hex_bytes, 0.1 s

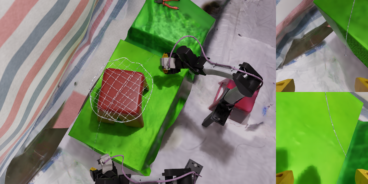R 141 1458 617, -72 64 26, -2 -40 92, 60. L -193 1464 74, -59 64 50, 81 41 43, 59. Camera 1583, 0 95 30, 100 0 0

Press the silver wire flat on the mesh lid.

8008008008008008005D37FE8008068008008005C7
